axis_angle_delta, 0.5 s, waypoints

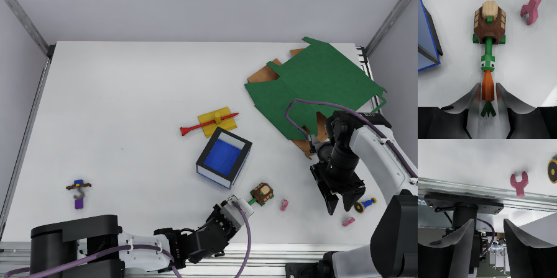R 165 -331 107, -34 -7 -94, 24 -97 -1, 41. L 152 -81 30, 60 -67 -43, -75 -66 -1, 16. Camera 1 -7 860, 42 0 -91, 1 -100 0

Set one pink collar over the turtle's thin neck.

right position: -1.9 -4.8 -0.6; rotation: -0.03 -0.01 1.00 20.2; gripper: 4.2
left position: 0.0 0.0 0.0; rotation: 0.98 0.17 -0.03 0.1; gripper: 0.0
